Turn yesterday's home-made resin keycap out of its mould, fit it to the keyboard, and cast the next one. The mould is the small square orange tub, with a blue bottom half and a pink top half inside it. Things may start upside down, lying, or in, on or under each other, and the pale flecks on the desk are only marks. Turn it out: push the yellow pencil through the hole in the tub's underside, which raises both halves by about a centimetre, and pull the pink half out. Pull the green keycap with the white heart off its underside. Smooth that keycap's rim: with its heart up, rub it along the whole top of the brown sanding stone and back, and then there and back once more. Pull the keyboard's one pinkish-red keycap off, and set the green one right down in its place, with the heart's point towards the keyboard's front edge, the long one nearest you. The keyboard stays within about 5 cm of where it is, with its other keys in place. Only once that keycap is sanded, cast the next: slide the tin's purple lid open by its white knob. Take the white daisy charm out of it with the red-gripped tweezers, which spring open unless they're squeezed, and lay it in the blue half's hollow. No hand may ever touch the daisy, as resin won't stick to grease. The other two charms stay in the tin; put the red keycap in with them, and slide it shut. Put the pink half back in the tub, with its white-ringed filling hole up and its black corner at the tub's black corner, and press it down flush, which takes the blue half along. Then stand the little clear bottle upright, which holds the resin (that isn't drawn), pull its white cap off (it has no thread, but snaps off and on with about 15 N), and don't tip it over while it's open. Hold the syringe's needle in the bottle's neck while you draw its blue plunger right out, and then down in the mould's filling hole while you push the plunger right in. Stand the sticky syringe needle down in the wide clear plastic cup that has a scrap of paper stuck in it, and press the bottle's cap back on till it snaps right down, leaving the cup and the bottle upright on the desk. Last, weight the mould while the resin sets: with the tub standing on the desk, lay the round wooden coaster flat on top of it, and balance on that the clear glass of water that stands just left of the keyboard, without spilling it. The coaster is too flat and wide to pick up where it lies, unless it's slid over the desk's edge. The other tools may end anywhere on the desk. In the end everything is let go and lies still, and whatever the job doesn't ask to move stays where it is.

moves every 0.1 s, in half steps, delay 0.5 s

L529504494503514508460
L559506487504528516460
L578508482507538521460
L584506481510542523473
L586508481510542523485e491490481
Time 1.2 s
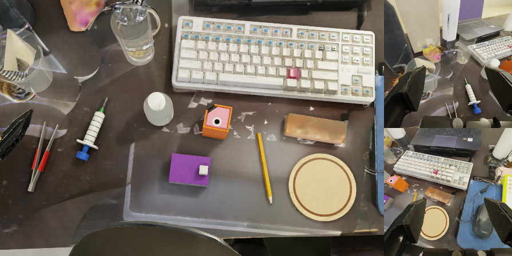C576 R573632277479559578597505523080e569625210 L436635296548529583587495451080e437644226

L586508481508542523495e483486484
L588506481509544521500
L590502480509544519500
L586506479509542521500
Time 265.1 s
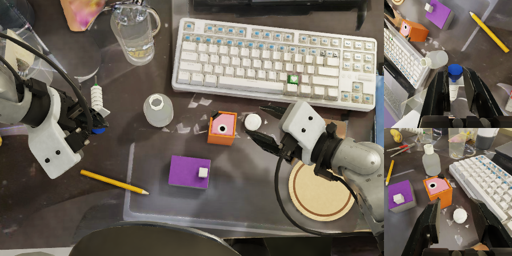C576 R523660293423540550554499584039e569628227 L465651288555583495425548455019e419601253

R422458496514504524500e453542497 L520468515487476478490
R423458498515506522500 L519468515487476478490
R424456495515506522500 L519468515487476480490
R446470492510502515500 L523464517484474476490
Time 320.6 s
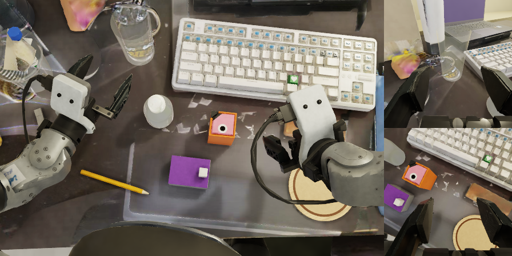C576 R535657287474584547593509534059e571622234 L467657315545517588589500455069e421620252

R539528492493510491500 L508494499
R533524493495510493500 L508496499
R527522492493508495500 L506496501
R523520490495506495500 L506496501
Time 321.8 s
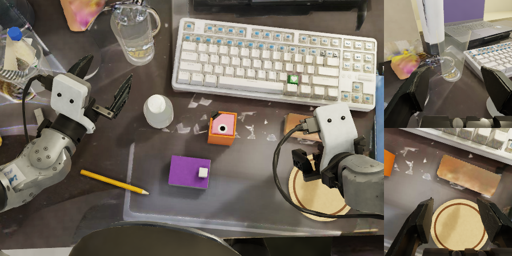C576 R550670283489590542598502520059e572623227 L467657315545517588589500455069e421620252

R503504495 L506496499
R503504495 L506496499
R503504495 L506496499
R505504495 L506496499
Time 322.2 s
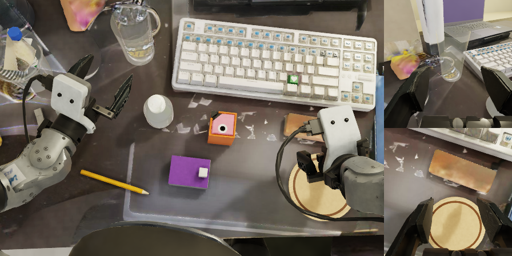C576 R552671282492591541598500518059e572622227 L467657315545517588589499454069e421620252

R505502495 L506496499
R505502495 L504498499
R505502495 L502498502
R505502495
R505502495
R504504497
R504504497
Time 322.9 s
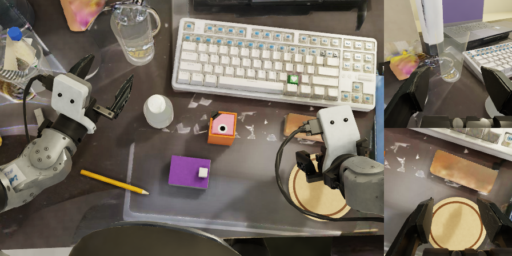C576 R552672282492591541598500518059e572622227 L468657315545516588589499454069e421620252

R502502498
hold
hold
R506514497490504500517
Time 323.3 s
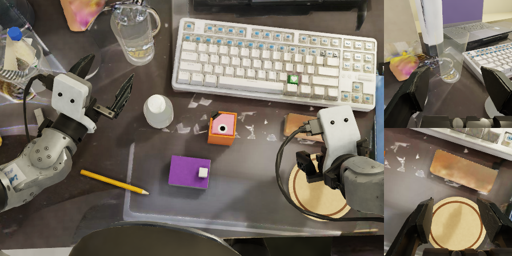C576 R552671282492591541598501518059e572622227 L468656315546516588589499454069e421620252

R510526498482508499517
R510532498479510497510
R507528495481508497500
R505520493488504498500
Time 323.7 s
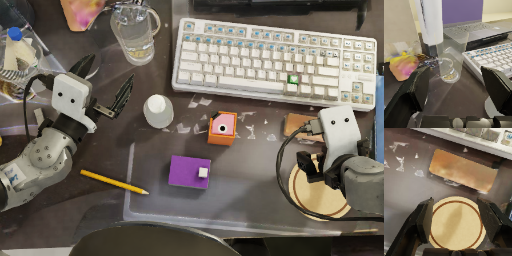C576 R552672282492591541598501518059e572622227 L468656315546516587589499454069e421620252

R501516496490502500500
R498516498492500499500
R498518500492500499500
R500518500492500499500e498494516
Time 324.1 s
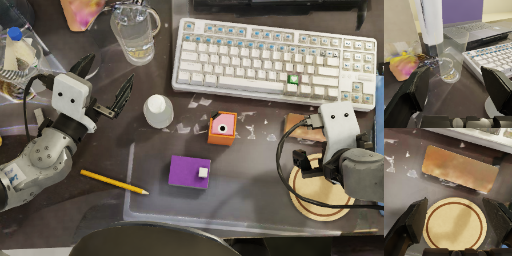C576 R553675282495594533599501514076e571623231 L468656315546516587589499454069e421620252

R502516500494500499500e500490514
R498510498
R498504500
R498502500
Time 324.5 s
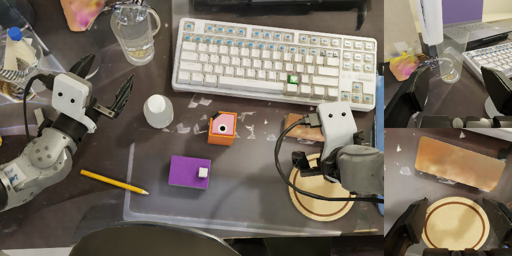C576 R554677282495596528599501512076e570624233 L468656315546516587589499454069e421620252

R498502500
R498502498
hold
R498502498
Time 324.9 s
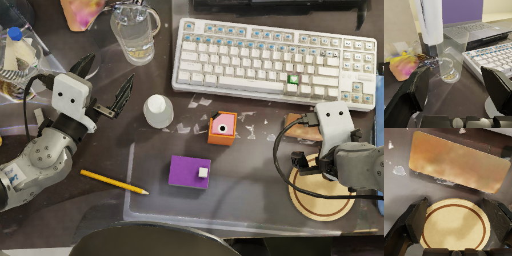C576 R554680282497597525599500512076e570623235 L468656315546516587589499454069e421620252

hold
R498504498
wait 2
R498502498
hold
R498500498
R499500482
R503502465
R503502451
R500502447
R498504446496496501500
R498504448
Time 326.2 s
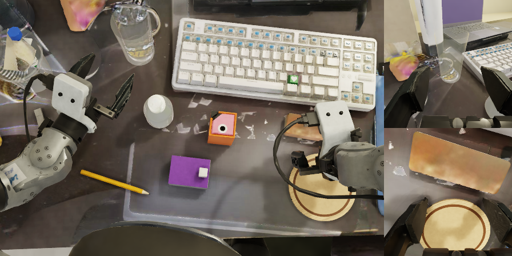C576 R554680282497597525599500512076e570623235 L468656315546516587589499454069e421620252

R496504460496496501500
R496504462496496501500
R497504466496496501500
R497504464496496501500
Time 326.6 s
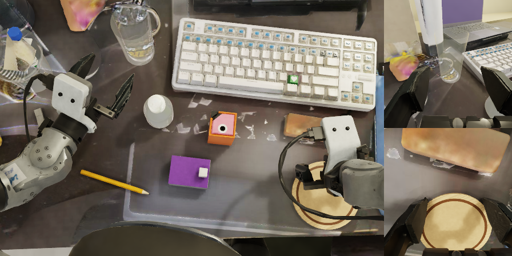C576 R556680275497596526600500510076e572622228 L468656315546516587589499454069e421620252

R497506468
R498504476496496499500
R498508476494496499500
R498510472492496499500
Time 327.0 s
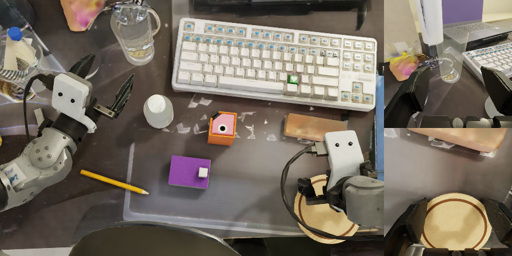C576 R556680270497596526600500510076e573620223 L468656315546516587589499454069e421620252

R497512468492496499500
R499512468490494500500
R498510472492496499500
R498510472490496500500
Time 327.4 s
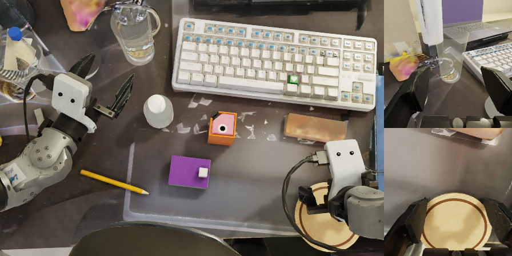C576 R556680267497596527600501510076e574619220 L468656315546516587589499454069e421620252

R498510474492496499500
R498510476492496499500
R498510476492496499500
R498510476492496499500
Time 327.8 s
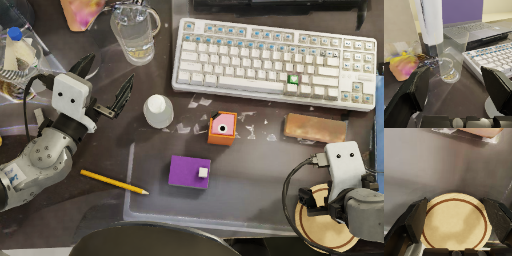C576 R556680266497596527599500510076e574619219 L468656315546516587589499454069e421620252

R500500500500500500500
hold
R501502496
R501502496
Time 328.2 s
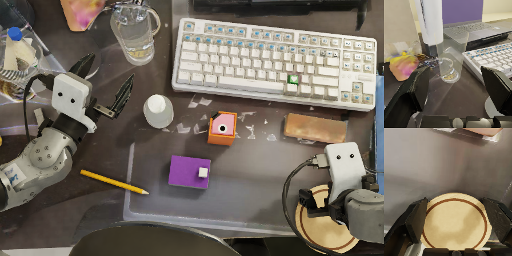C576 R556680266497596527599500511076e574619219 L468656315546516587589499454069e421620252

R501504494
R501504494
R501504494
R501504494
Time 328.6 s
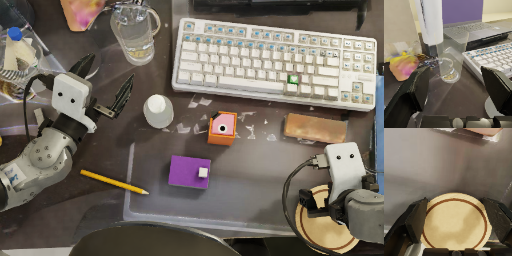C576 R556680266497596527599500511076e574619219 L468656315546516587589499454069e421620252

R499504494
R499502494
R499502494
R499502494
R500494502498500500460
R497484509498500500460
R496476513498500500470
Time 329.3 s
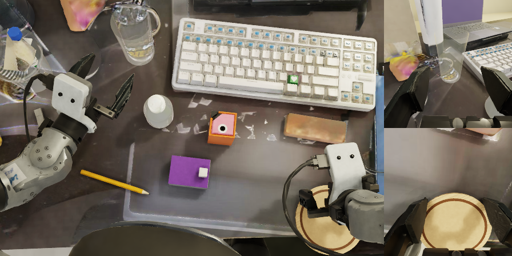C576 R556680266497596527599500511076e574619219 L468656315546516587589499454069e421620252

R499468522500500500489
R505454507509506503500
R508442489515512508500
R507452477526518514500
R498462490539518520500e481492404
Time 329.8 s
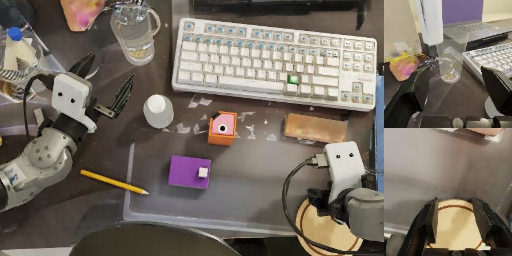C576 R556679266496597525599501511045e574619220 L468656315546516587589499454069e421620252

R506470497545520519500e466506396
R514470500547522515500
R521470495544520511500
R518476487542520512500
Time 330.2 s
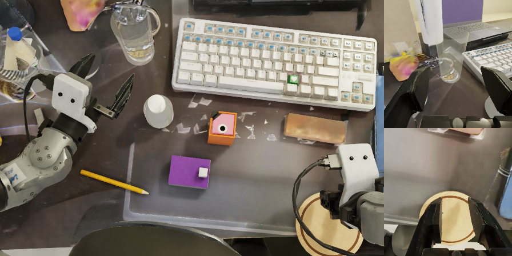C576 R558673263496596526600503505035e575614215 L468656315546516587589499454069e421620252

R517478481538520512500
R517480481539520514500
R517482477539520514500
R522488472534522513500
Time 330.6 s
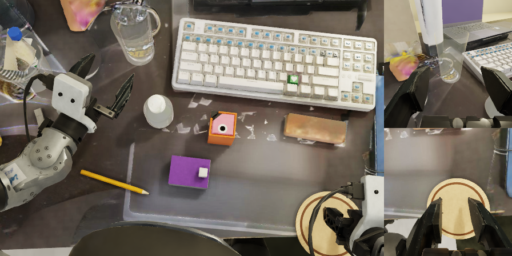C576 R558671258488590543598517492035e570613199 L468656315546516587589499454069e421620252

R520490469533524515500
R515494465531522518500
R511498464529522520500
R509500464530522522500
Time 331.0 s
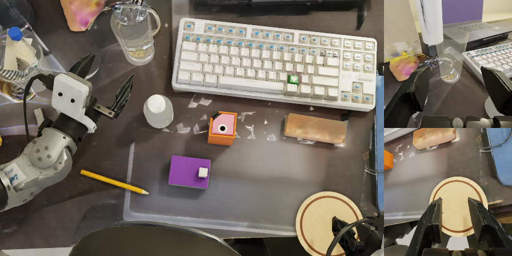C576 R561668253488574566593532481035e558613184 L468656315546516587589499454069e421620252

R505502465528524524500
R504502463526524526500
R501504467526524526500
R499506470527522528500
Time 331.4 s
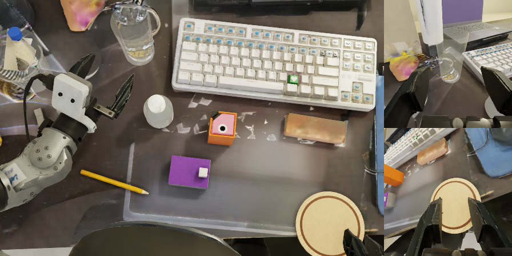C576 R564667248492558581585546476035e547614178 L468656315546516587589499454069e421620252

R496508472525522531500
R496512472523522531500
R490514477523520533500
R487518480523520533500
